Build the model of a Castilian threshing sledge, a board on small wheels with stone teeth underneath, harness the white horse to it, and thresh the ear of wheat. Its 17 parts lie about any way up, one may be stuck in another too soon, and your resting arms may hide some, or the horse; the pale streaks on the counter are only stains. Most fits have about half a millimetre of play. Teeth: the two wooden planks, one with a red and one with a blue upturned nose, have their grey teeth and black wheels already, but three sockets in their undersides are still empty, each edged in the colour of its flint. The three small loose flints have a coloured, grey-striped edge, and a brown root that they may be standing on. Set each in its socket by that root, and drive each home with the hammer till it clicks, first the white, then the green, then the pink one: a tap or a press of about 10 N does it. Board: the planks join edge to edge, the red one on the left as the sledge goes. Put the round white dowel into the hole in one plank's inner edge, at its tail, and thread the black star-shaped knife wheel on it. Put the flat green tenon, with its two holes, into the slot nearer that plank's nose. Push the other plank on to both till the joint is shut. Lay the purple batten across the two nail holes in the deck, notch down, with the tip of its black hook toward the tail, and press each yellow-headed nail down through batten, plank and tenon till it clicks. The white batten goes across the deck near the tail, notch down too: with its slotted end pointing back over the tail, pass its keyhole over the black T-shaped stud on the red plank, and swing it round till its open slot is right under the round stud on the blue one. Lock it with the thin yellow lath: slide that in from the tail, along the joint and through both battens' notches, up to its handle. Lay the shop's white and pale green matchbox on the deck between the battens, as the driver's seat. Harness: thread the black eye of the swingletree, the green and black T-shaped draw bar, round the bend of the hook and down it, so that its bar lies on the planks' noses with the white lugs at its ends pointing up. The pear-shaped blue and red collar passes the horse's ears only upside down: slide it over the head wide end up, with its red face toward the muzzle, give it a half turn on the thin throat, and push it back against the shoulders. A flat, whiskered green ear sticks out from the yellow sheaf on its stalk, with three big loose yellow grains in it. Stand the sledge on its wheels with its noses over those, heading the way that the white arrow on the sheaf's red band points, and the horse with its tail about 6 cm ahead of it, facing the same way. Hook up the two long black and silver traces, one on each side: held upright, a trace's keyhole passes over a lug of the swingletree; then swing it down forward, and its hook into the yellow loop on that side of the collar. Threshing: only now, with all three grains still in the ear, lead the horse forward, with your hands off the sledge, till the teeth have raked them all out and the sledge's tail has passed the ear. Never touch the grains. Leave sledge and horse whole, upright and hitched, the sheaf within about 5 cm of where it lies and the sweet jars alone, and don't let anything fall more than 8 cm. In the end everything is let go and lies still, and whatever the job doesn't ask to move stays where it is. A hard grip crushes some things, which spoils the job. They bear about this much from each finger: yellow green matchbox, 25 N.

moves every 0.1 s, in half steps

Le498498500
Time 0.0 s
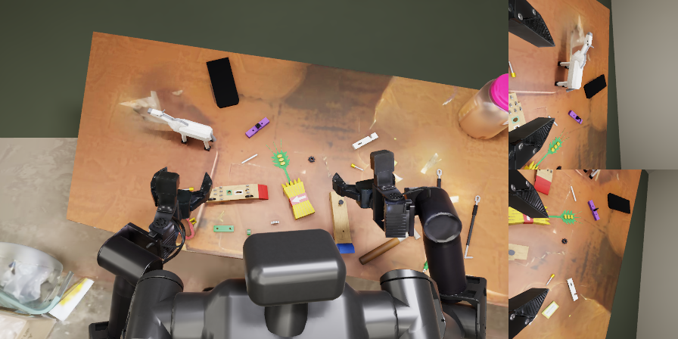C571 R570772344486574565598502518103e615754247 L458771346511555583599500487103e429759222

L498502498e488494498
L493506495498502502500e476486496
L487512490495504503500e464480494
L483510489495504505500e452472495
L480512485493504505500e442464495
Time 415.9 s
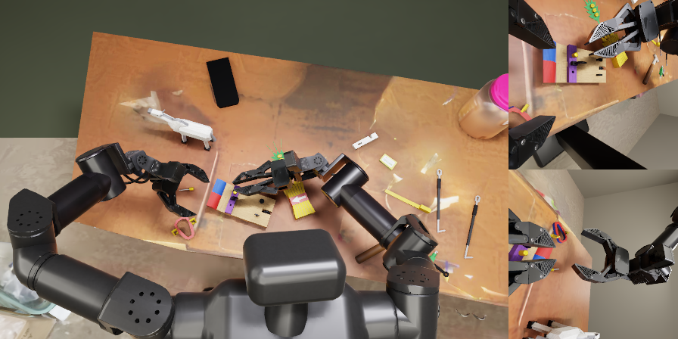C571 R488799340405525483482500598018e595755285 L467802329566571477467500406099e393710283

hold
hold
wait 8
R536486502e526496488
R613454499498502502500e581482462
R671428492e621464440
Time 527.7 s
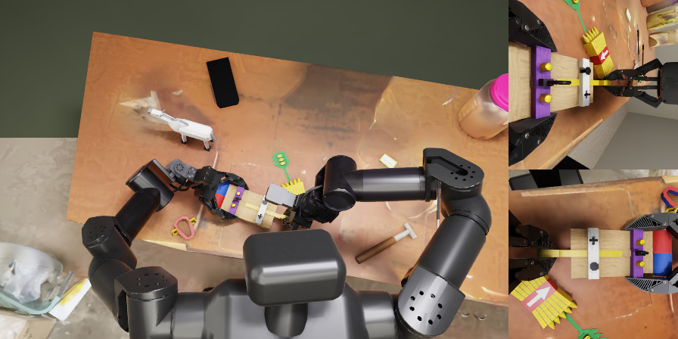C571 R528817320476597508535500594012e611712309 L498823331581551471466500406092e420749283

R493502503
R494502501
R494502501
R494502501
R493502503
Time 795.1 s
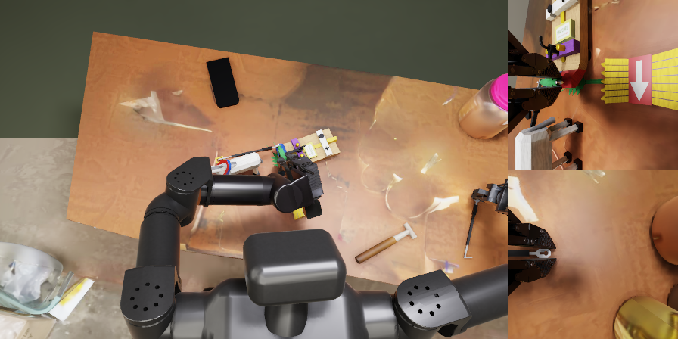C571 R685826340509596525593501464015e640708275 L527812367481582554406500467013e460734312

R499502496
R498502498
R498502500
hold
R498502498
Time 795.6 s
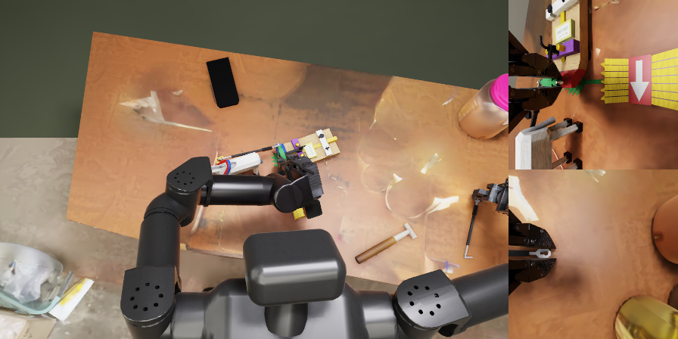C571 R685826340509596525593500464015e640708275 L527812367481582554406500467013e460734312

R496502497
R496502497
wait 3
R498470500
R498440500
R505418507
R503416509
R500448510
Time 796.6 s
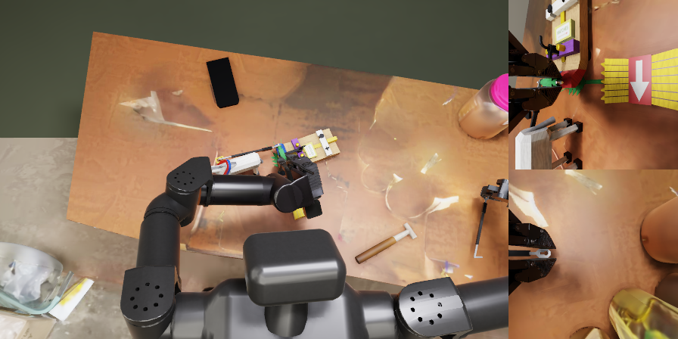C571 R685812339509597524593500464015e643701269 L527812367481582554406500467013e460734312

R498480510
hold
hold
hold
hold
hold
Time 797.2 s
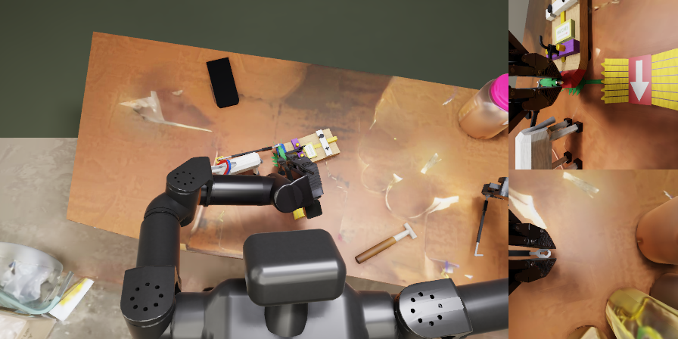C571 R685811339509597524593500464015e643701268 L527812367481582554406500467013e460734312

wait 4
L500500500500500500519
L500500500500500500519
L500500500500500500516
L500500500500500500508
hold
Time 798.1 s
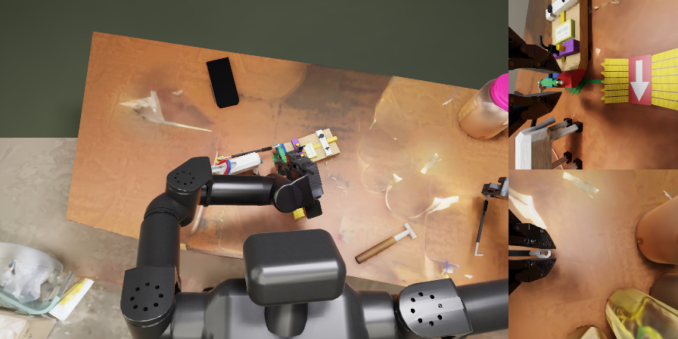C571 R685811339509597525593500464015e643701268 L527812367481582554406500467031e460734312

hold
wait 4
L501490496
L503480494
L503472496
L501472496
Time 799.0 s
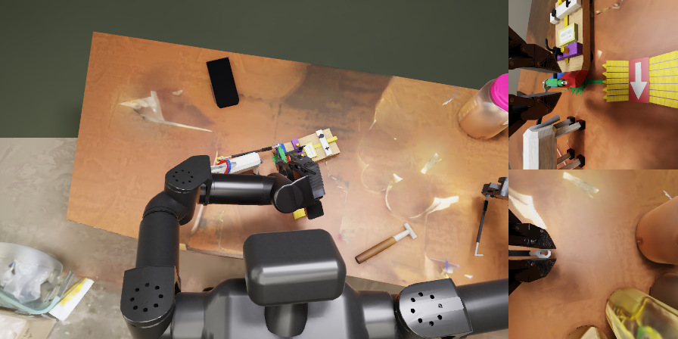C571 R685811339509597525593500464015e643701268 L528809366481582554406500467032e459733313

L503456492
L506440489
L506444487492496489500
L502458486481492477500
L498466488478490474500e458476510
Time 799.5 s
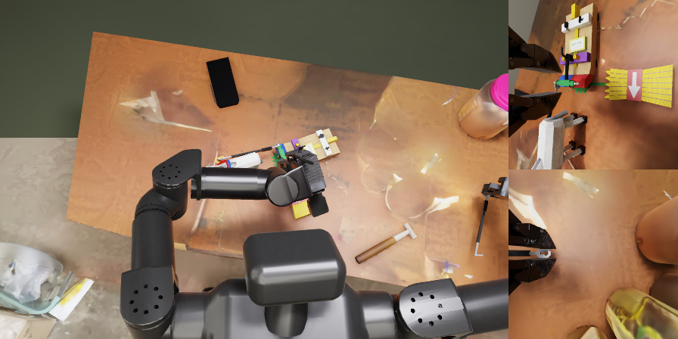C571 R685811339509597525593500464015e643701268 L529797361488589545407506463032e454729315

L500466486475490476500e462474510
L500464486477490476500
L502466486477490476500
L501472478475490476500
L504474474475490476500e462492496
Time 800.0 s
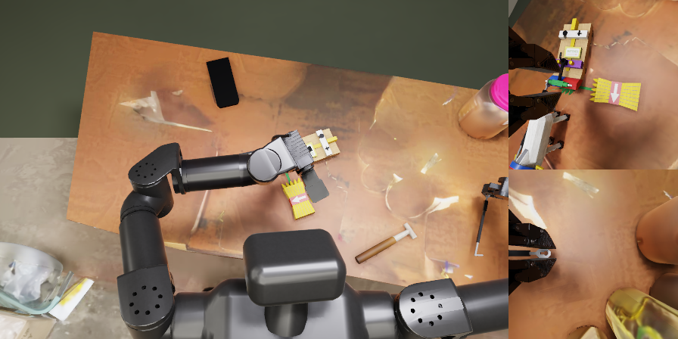C571 R685811339509597525593500464015e643701268 L530790356505597523413516453032e445726315

L502478472475490476500e462492496
L501474478477490476500
L501476478477490476500
L503482470475490476500
L505484466475490476500
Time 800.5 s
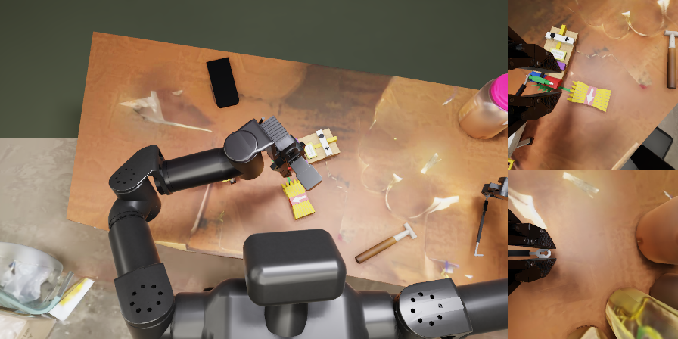C571 R685811339509597525593500464015e643701268 L532784349524597505421522442032e437727313

L505484468475492476500
L505486466475492476500
L505488466475490476500
L505490466475490478500e471516477
L502494472479492480500e475512480
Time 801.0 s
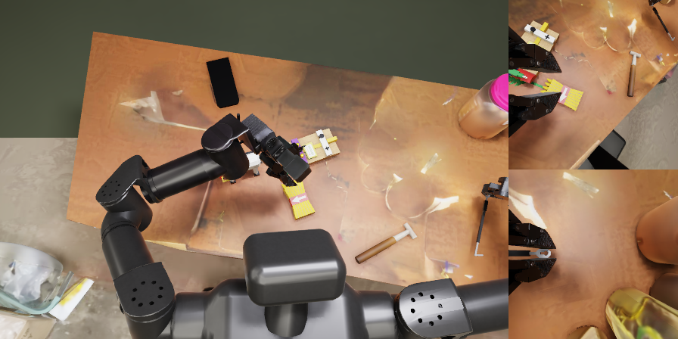C571 R685811339509597525593500464015e643701268 L534779340546588485432524431032e431732307

L501494482486494486500
L500500488491496493500
L502500486493498493500
L502498484491498491500
L500498484489496490500
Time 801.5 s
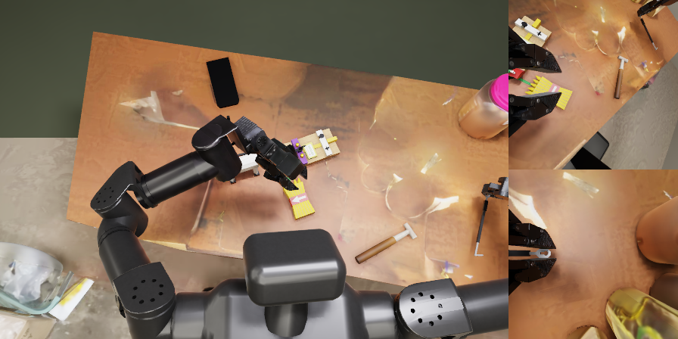C571 R685811339509597525593500464015e643701268 L535778337554582480437524426032e428734304

L502498484489496490500
L502498484489496490500
L502500488493498495500
L499502494
hold
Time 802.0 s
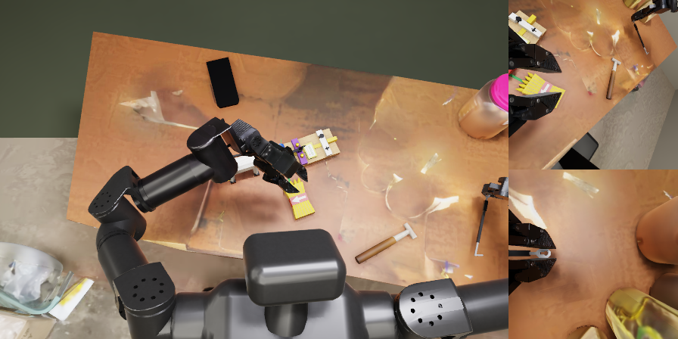C571 R685811339509597525593500464015e643701268 L535777335558578477439523424032e426736302

hold
hold
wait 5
R501500504502498498490e500500498
R507498517505494495490e500500498
R513496532510486489490e500502498
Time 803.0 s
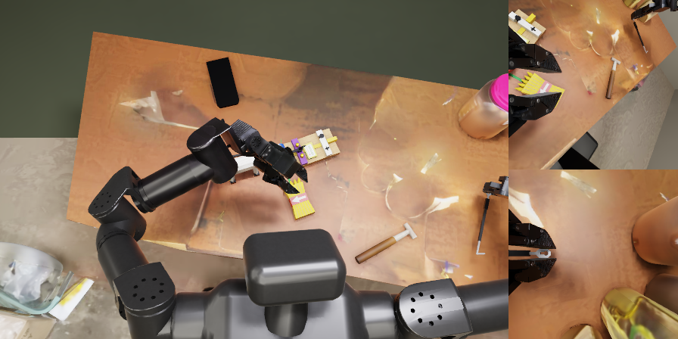C571 R687810342511595528595498467015e644701268 L535777334558578476439522424032e426736302

R511492548514478486490e501504496
R503488561517470484490e501504496
R493480574521462483490e501504494
R475474583523454483490e501504492
R450470587525446484490e501504492
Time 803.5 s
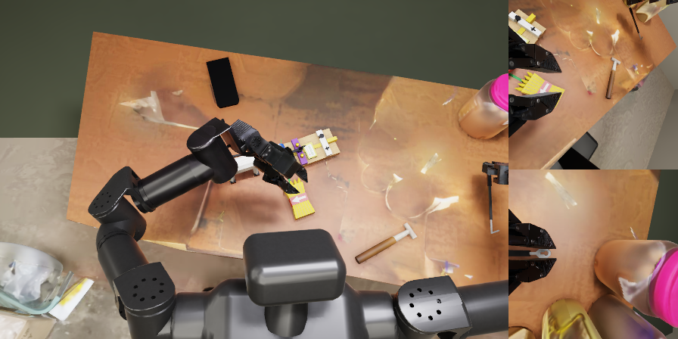C571 R685804362512586550599486500015e644702267 L535777334558578476439522424032e426736302

R422468585527438484490e501504492
R393466574525432486490e502504490
R367468558522426487490e502506490
R345472537520422489490e501506492
R329480506516420490490e502504490
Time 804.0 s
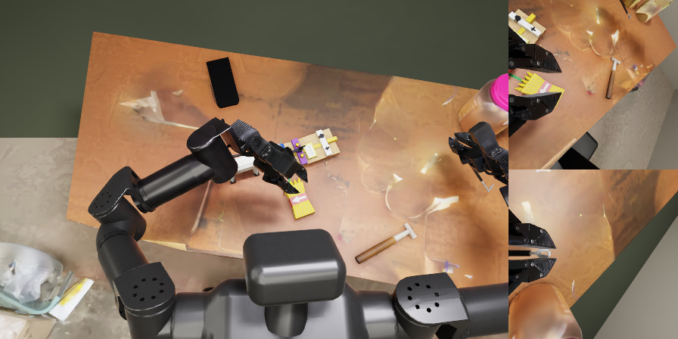C571 R652794378482573566575467557015e644703265 L535777334558578476439522424032e426736302

R324486477511420492490e502502490
R328492451509420493490e501502492
R339500428507422493490e501502492
R360506411503428492490e501502492
R382508403501436494490e501502492
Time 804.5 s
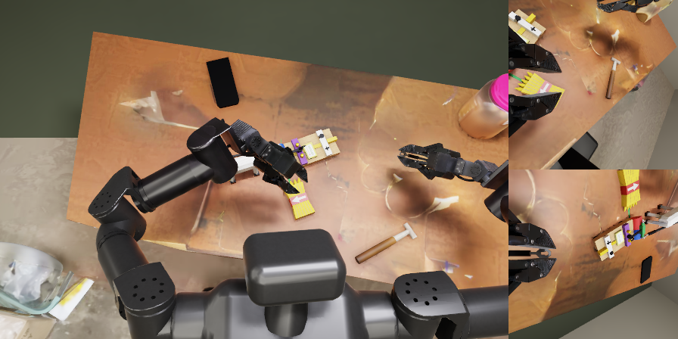C571 R611793362446572545518458589015e644703263 L535777334558578476439522424032e426736302

R407508407499446496490e501500492
R432512417499456496490e501502496
R453508436498466498490e500502498
R476506460498480498490e500502498
R490504484500492500490e500500500
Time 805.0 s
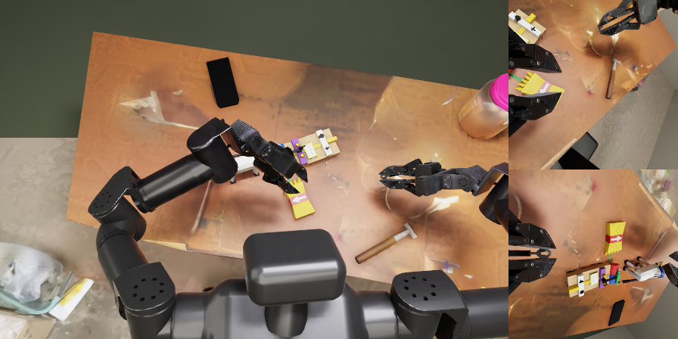C571 R598794346438574526489459590015e645703262 L535777334558578476439522424032e426736302

R495502493
hold
hold
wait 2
R489502494500496500490e500500502
R460502482500484498490e499504508
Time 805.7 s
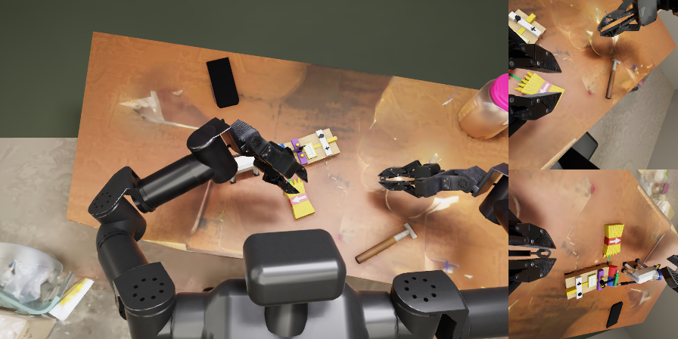C571 R596795344437574524486459590015e644703263 L535777334558578476439522424032e426736302

R423504460501464496490e495510517
R392504441503448496490e492516527
R378502424505434495490e489520535
R377502408509422491490e485522542
R388500402514414486490e483522546
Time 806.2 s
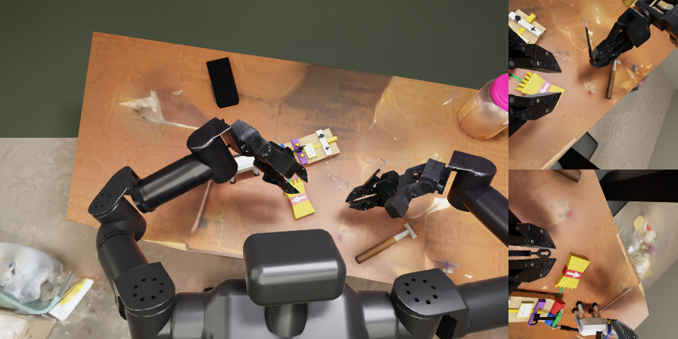C571 R571797325440579491437459566015e642707270 L535777334558578476439522424032e426736302

R408502403521408483490e478520551
R430504416529404480490e475518555
R455508436536406475490e471516556
R471506463542408474490e469514556
R481500493546412475490e467510556
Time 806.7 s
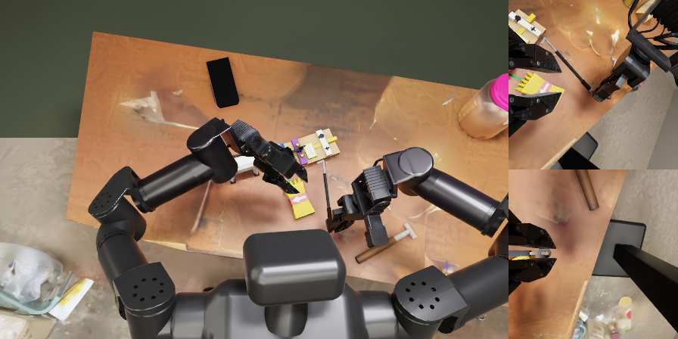C571 R559800308477595481405473482015e635712284 L535777334558578476439522424032e426736302

R482494522550420475490e465506553
R481486544554428478490e466502549
R476476553553436482490e469500544
R471468556549448485490e472500536
R470468550540460490490e475498531
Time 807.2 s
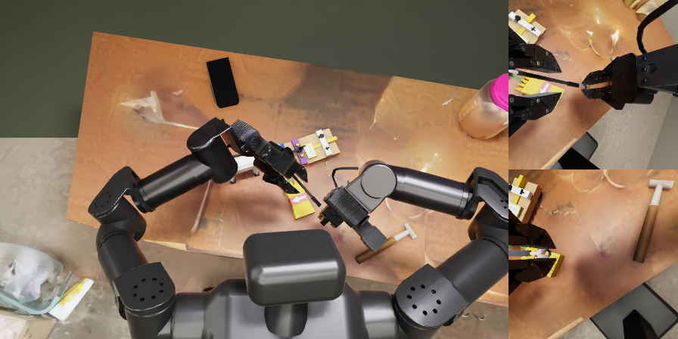C571 R555796321497598520430512429015e627712295 L535777334558578476439522424032e426736302

R474472538531470493490e482498522
R484480524519482497490e490498513
R491492507506492499490e495500505
R497496504
hold
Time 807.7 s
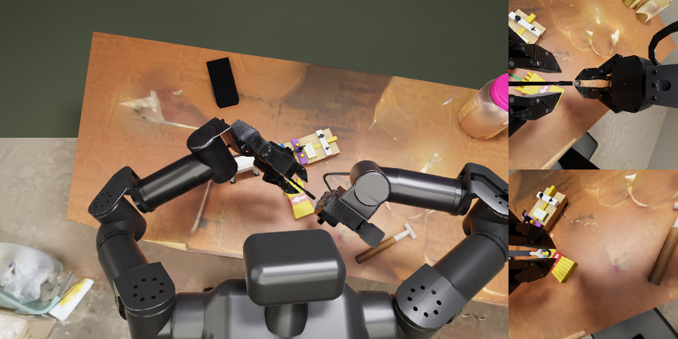C571 R552793325496595530439522424015e625712297 L535777334558578476439522424032e426736302

hold
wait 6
L509516497
L517532493
L522542489
L522536489498500500500
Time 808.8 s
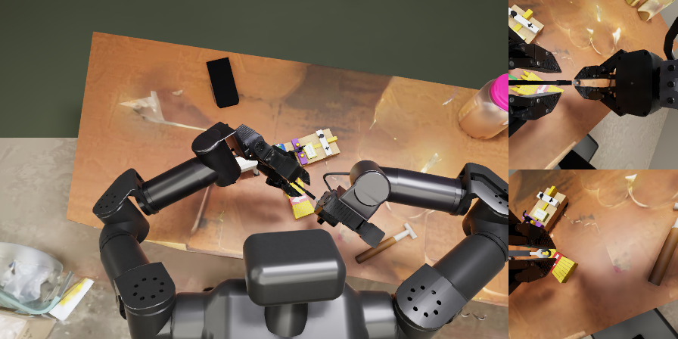C571 R552793325496595531439522424015e625712298 L538783333559578476440523424032e428738301

L517528493
L513520494
L511518496
L509512497
L509510497
